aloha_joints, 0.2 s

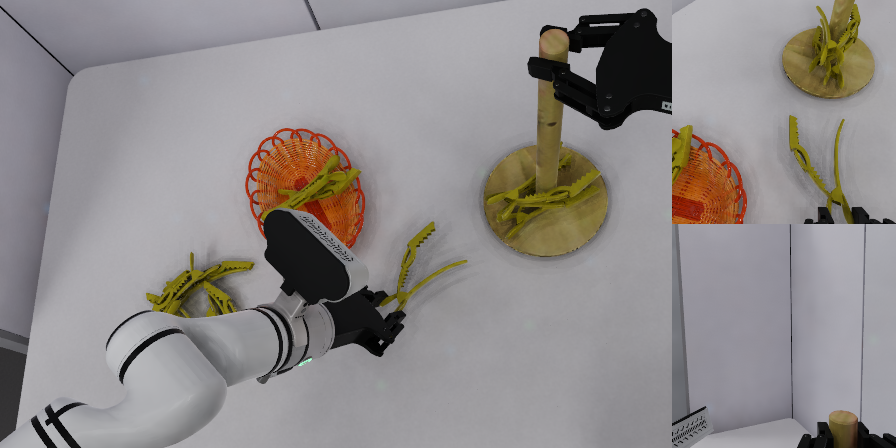R joints 35 112 -62 -52 -82 -79 88, 467 -46 322, 39 91 -9, 92 -40 0, 22. L joints -20 -93 131 92 134 47 -180, 338 125 46, 32 -37 -87, -75 -66 0, 23. Camera 144 -12 863, 33 22 -92, 2 -97 -22
[-0.354, -1.616, 2.291, 1.597, 2.347, 0.818, -3.134, 0.37, 0.608, 1.962, -1.091, -0.905, -1.424, -1.378, 1.542, 0.35]

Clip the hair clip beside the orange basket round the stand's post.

[-0.347, -1.621, 2.284, 1.599, 2.350, 0.830, -3.128, 0.15, 0.608, 1.962, -1.091, -0.905, -1.424, -1.378, 1.542, 0.00]
